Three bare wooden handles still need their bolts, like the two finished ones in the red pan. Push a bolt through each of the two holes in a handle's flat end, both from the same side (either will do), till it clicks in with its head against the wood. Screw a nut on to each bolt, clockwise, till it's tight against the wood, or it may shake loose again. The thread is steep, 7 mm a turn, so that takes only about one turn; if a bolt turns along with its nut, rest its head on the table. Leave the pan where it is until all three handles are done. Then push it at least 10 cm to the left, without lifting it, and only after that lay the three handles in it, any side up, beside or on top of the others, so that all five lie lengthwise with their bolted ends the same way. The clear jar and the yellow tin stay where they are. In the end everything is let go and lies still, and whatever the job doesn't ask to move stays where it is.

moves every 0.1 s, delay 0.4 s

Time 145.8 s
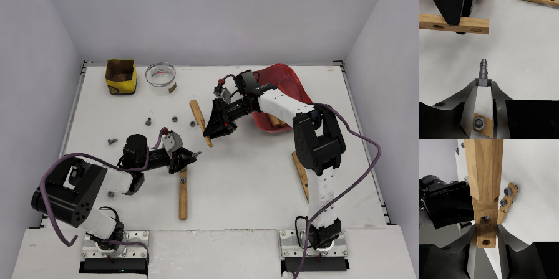C561 R495713372412545482543589514026 L486720357591519536538496408021

R501499501 L503490512503497499490
R501498501 L503490512503497499490
L502491510503498499490
L501495506
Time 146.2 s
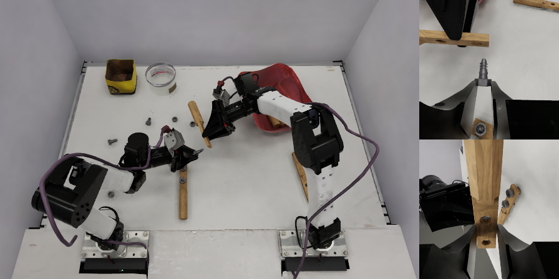C561 R494715372411541480539591512026 L487719358591519537538496408021

L500498503
hold
hold
hold
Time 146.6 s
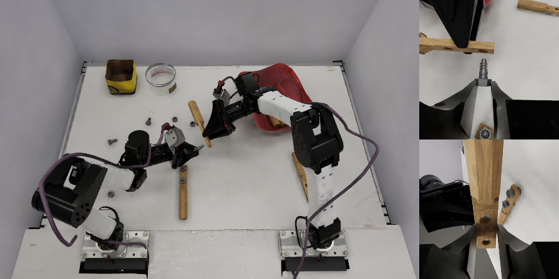C561 R494715372411540480538591512026 L487717361590517539540498408021

hold
hold
L502499501501501500490
L505498502502503500490
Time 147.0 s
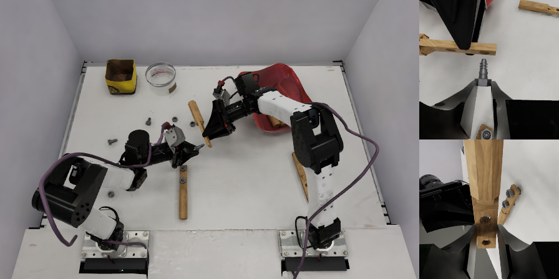C561 R494715372411540480538591513026 L487717361590517539540498408021

L507498503502504501490
L509497503503506501490
L507498500503506501490
L505502496501505501490
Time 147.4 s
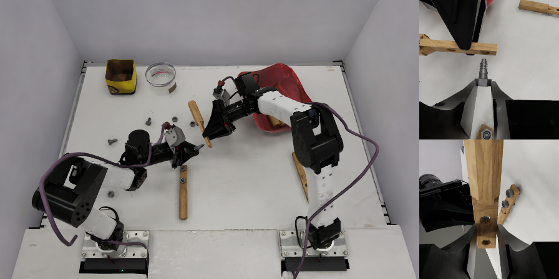C561 R494715372411540480538591513026 L488717362590517539540498408021

R499499500 L503502494501504501490
L503502494501504501490
L502502494501504501490
L502502494501504501490
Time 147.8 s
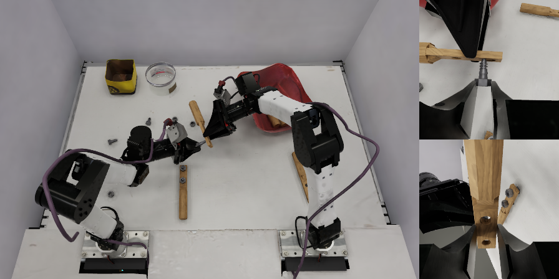C561 R495715372411540480539591512026 L489716364591516538539500408021

L502502494500503501490
L502502495
L501501497
hold
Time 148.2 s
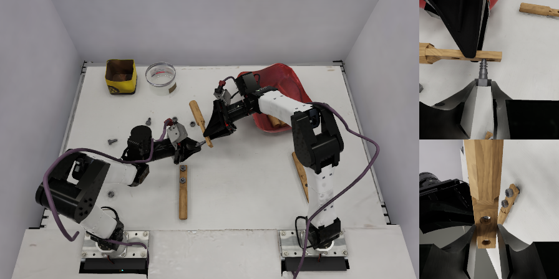C561 R495715372411540480539591512026 L489716364591516537538501407021

hold
L499499501
L499498502
L499498502
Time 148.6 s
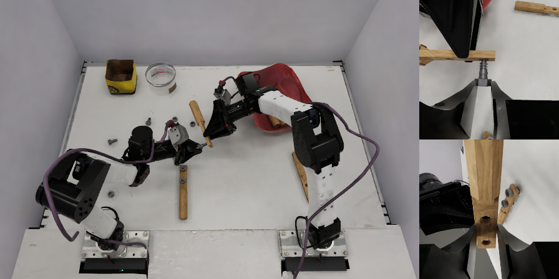C561 R495715372411541480539591512026 L490716362592517535535500406021

L499498502
R499498501 L499498502
R499498500 L499498501
L499498501
L500498501
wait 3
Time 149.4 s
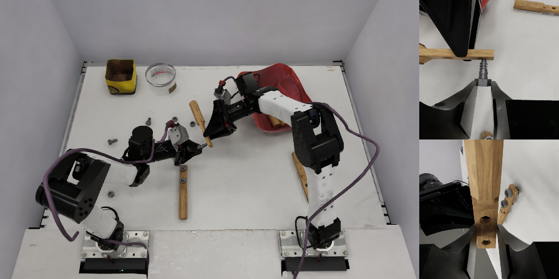C561 R495715372411541480539591512026 L490716362592517535535500406021

hold
hold
hold
L502501501
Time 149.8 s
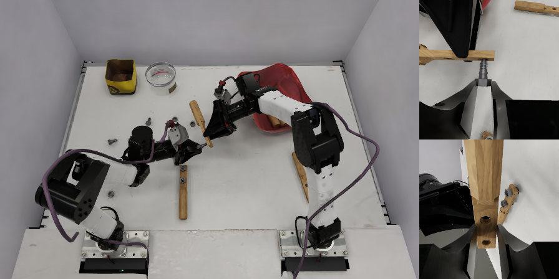C561 R495715372411541480539591512026 L490716362592517535536501407021

L503501502
L504501502
L504501502
L503501502
L502502501
L502502501
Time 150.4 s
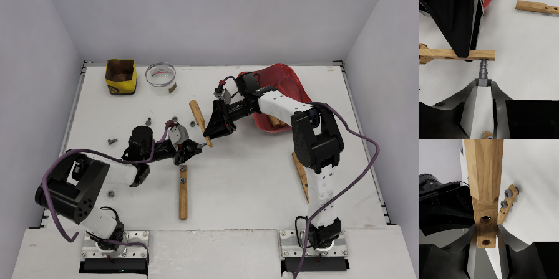C561 R495715372411541481539591513026 L490716363592517536536501407021

L502502501
L502502501
L502502501
hold
hold
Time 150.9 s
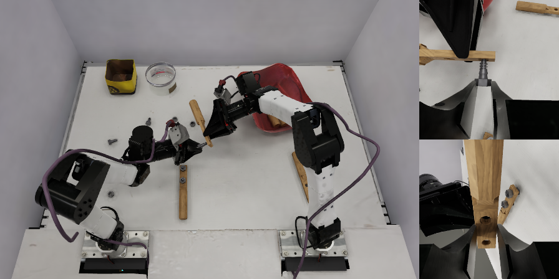C561 R495715372411541481539591513026 L490716363592517536536501407021

hold
hold
hold
hold
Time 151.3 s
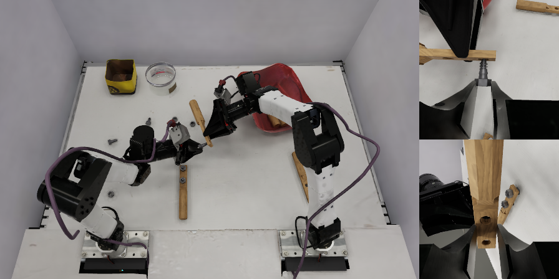C561 R495715372411541481539591513026 L491717363592517536536501407021

hold
L501499500
L503497500
L504496501
L505496501
L503497501
L502498500
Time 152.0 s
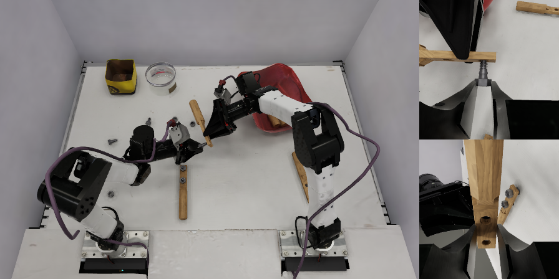C561 R495715372411541481539591513026 L491716363592517535536501407021

hold
hold
hold
L505496501
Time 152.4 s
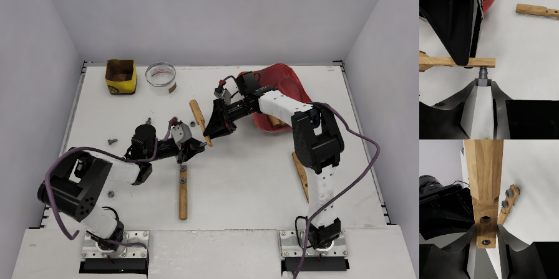C561 R495715372411541481539591512026 L492715364592517535536501407021

L510494503
L515491505
L518489506
L514491505
L514490504
R498501498 L516488504502502498490
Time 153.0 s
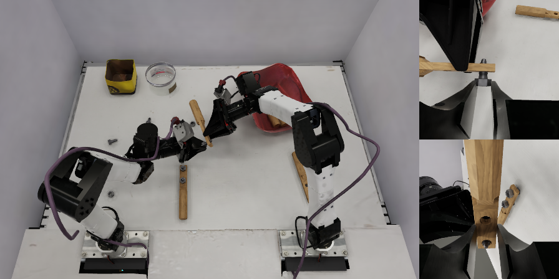C561 R495714372411540481539591512026 L495714364592517535536501407021

R497501497 L515487503503502498490
R496500496 L514486502504503497490
R494499494 L512485500505503497490
R494499493498498501490 L509487498505504496490
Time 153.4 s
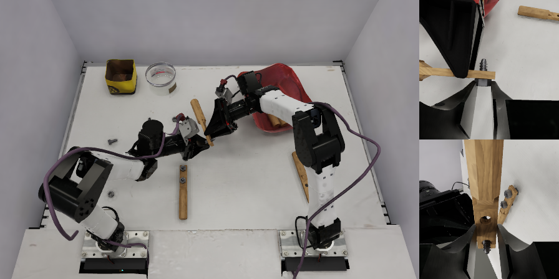C561 R496715374411541482539591513026 L497714366591521537538499408021

R494498493498498501490 L506488498505504496490
R494498493498498501490 L504489496505504496490
R494498493498498501490 L502491496505504496490
R494498493498498501490 L499492495505504496490
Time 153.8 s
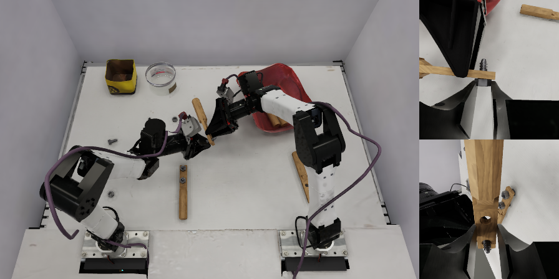C561 R497715374411542483540591513026 L497715367590522538539498408021

R494498493498498501490 L497493494505504496490
R495498494498498501490 L497493494505504496490
R495498495 L498493495505503497490
R497498496 L500493496505503497490
R497498497 L500493497505502497490
R497498497 L500493497505502497490
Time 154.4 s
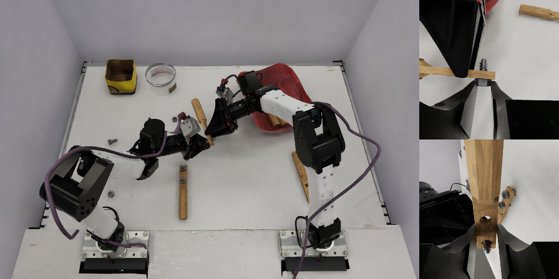C561 R496715374411542483540591514026 L497715366591521537538498407021

R497498497 L500493497505502497490
R498498497 L500493497505502497490
R498498497 L500493497505502497490
R498498497 L500493497505502497490
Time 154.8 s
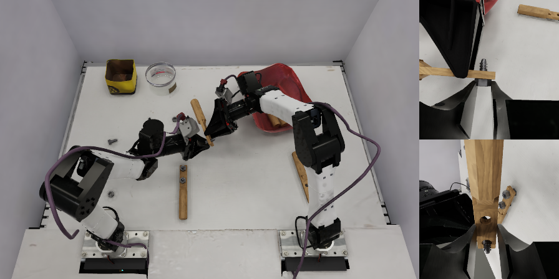C561 R496715373411542482540591514026 L496715366591521536537498407021

R498498497 L500493497504502497514
R498498497 L500493497504502498510
R499498498 L501493498503502498509
R501499501 L501496498
R502499502 L501497498
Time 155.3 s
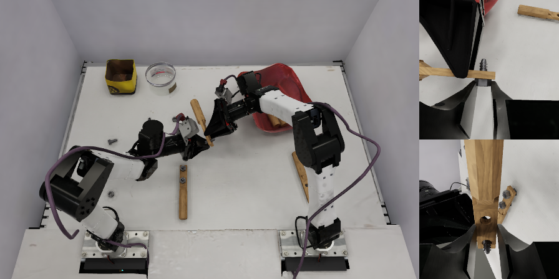C561 R495715373411542482540591514026 L496715365591520536537499407021

R502500502 L501497499
R502500502 L489504496
R501500502 L478510493
R502501503 L468515498498495502513
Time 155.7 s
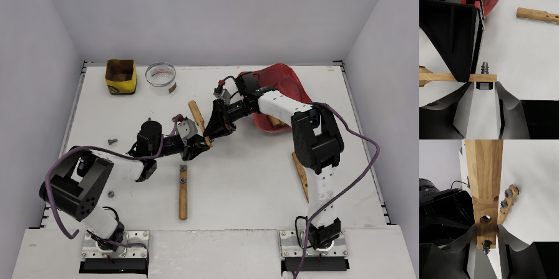C561 R495715372411541481539591513026 L496714365592518536536500407030

R503501505 L462520507494489505513
R505501507 L462519517491483507510
R505502507 L462522522488480509500
R504502506 L460529523483476511500
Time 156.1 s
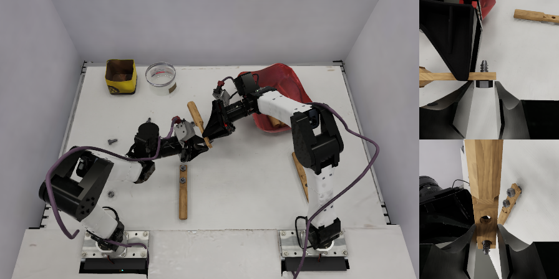C561 R493714371411540479539591512026 L492714364592515535536501407033

R503501505 L459532525481474512500
R503501504 L458531527480473512500
R502502503 L457528530481472512500
R500501502 L456527531481471511500
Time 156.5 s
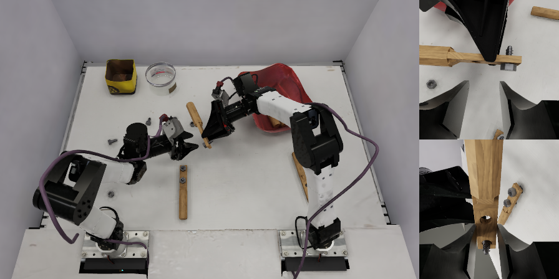C561 R494714371411540479539591512026 L482716370585520550551499414043

R500501501 L455527529480471511500
L455529527479471511500
L454531526479471511500
L453534524478470511500
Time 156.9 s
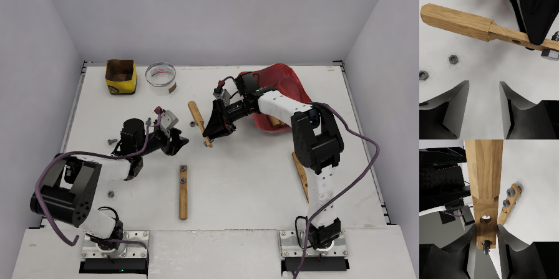C561 R494714372411540480539591512026 L473719379570531564569495427043

L452537521477470512500
L451536520477470512500
L451534520478470512500
L450534519478470511500
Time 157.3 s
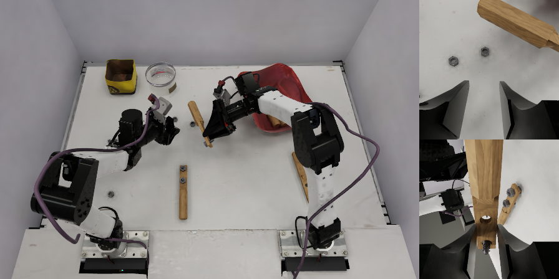C561 R494714372411540480539591512026 L464721388554540574582493443043

L450534516478471511500
L459530507481477509500
L462528503483479509500
L466526499484481509500
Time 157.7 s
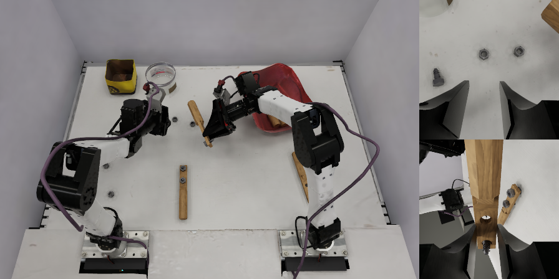C561 R494714372411540480538591513026 L455725397533552579593494465043

L467524501484482508500
L468522501485483508500
L472523497487486507500
L476524493488489506500
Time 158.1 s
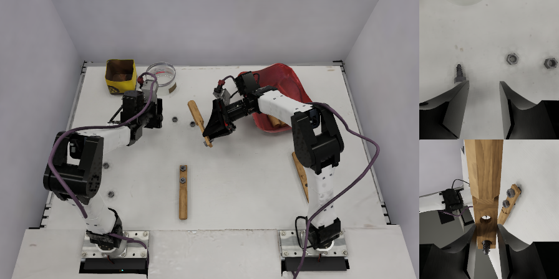C561 R494714372411540480538591513026 L447729402518561578598495481043

L480526490489492505500
L481525491489493505500
L482524492490493505500
L483523493491493505500
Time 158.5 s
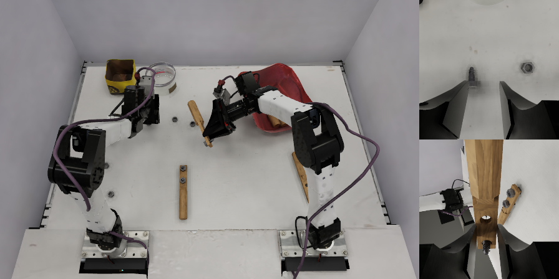C561 R494714372411540480538591513026 L443731406509564576600497491043

L484519494492494505500
L485514494493494504500
L485511495494494504500
L486510495494494504500
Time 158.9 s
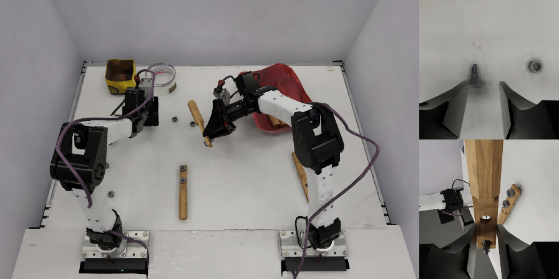C561 R494714372411540480538591513026 L442736405506568573600498493043

L486510495494495504500
L486510495494495504500
L487510494494496504500
L491509493494497503500
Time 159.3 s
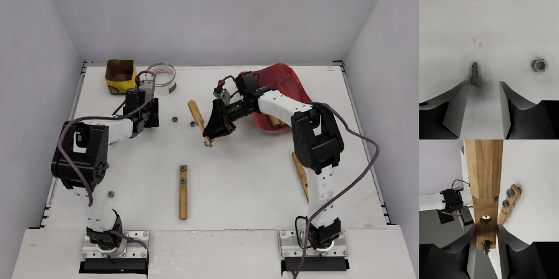C561 R494714372411541480539591513026 L442736405506568573600498494043

L495507493495498502500
L498505495497499501500
L500502498
hold
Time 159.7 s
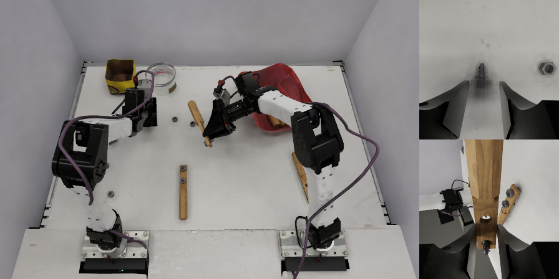C561 R494714372411541480539591513026 L438738405501570572600500498043

hold
hold
hold
hold
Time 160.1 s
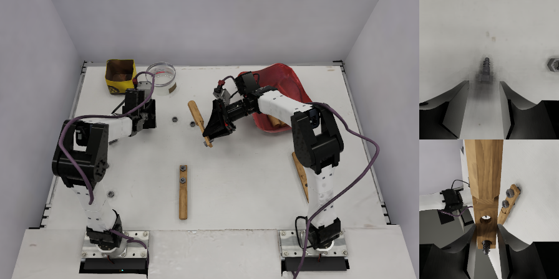C561 R494714372411541480539591513026 L438739403499572569600502499043

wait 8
L502503501501503500500
L502507502501504500500
L502510502501505500500
L501512501500505500500
L500511499500504501500
L499511498500503501500
L498510497
L497510496
